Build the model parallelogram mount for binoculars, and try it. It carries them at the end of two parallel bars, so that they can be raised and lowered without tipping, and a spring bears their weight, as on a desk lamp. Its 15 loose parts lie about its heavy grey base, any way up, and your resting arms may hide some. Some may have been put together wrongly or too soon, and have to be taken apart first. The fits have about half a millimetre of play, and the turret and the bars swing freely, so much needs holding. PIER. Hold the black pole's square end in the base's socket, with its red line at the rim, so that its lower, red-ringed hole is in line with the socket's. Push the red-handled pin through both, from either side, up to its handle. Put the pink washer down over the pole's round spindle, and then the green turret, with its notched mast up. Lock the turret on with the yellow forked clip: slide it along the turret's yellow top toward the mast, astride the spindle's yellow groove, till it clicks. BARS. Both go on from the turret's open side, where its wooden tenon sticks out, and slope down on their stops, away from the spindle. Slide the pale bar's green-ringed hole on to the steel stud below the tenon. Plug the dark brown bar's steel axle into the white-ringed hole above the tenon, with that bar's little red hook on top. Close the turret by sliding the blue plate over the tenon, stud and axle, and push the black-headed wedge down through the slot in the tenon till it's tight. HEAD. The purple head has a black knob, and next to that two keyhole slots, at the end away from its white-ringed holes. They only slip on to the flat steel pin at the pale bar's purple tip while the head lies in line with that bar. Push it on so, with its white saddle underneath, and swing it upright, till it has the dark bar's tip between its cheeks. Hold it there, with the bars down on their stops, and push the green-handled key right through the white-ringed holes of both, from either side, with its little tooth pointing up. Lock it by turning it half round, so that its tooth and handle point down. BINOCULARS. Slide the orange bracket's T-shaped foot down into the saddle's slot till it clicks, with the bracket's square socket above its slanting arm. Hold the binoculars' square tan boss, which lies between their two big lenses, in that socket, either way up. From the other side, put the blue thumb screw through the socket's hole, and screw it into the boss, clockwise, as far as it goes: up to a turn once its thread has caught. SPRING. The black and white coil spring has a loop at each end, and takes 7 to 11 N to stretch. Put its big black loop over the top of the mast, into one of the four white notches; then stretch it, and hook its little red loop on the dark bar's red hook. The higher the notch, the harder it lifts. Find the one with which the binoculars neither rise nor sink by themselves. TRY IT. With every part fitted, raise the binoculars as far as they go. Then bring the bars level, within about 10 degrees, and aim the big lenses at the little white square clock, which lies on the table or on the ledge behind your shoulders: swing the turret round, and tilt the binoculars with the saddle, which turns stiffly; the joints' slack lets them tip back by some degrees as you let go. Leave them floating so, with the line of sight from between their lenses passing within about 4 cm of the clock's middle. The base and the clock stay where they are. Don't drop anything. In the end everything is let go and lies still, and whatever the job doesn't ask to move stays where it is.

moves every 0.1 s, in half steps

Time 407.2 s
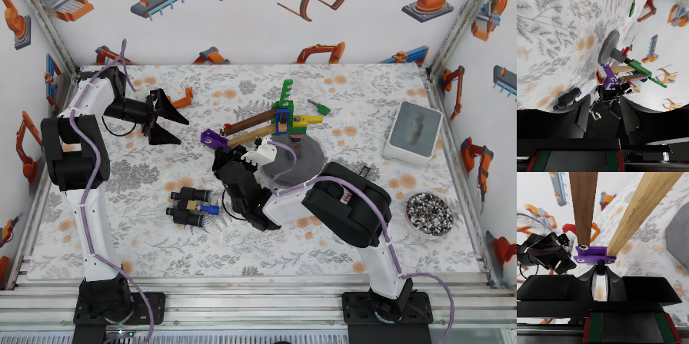C561 R479716388481517597568573500016 L454708397587548506543418537059

R504494505501504547490
R503496507502504533490
R500498507501504520490
R500502507500504514490
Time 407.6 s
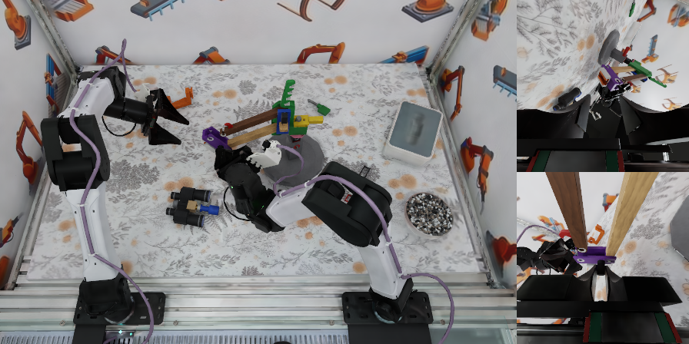C561 R479714388480515597559581500016 L454708397587548506543418537059

R501506506501502513490
R501506506499502512490
R499506504500502510490
R499508504
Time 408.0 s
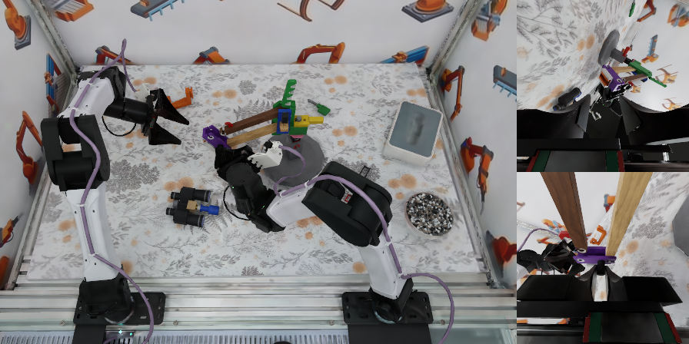C561 R479714389480514597555583500016 L454708397587548506543418537059

R499510504
R500512503
R500512503
R498508499
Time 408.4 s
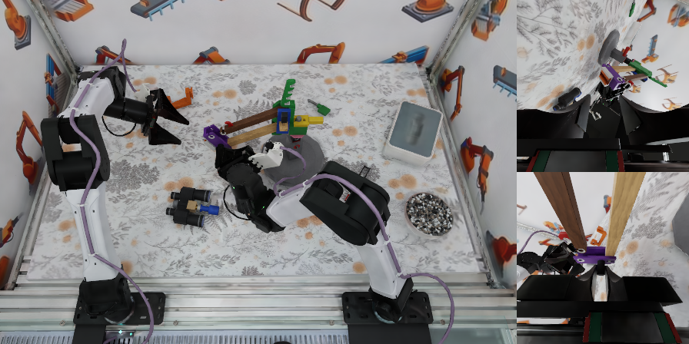C561 R479714389480513597553585499016 L454708397587548506543418537059

R498506499
R498506499
R498506499
R498504499
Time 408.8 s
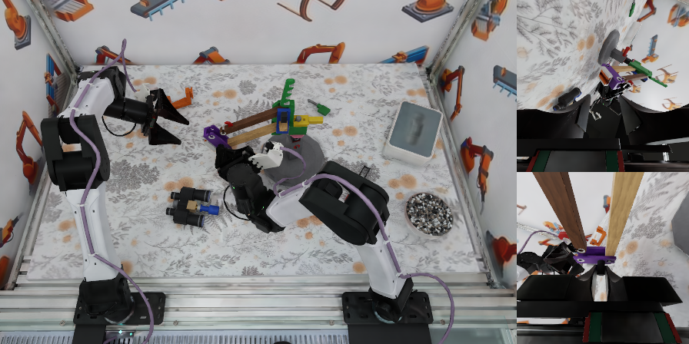C561 R479715389480513597553585499016 L454708397587548506543418537059

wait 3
R500500497499498504490
R501500498501498513490
R501498498502498518490
R504498498503498524490
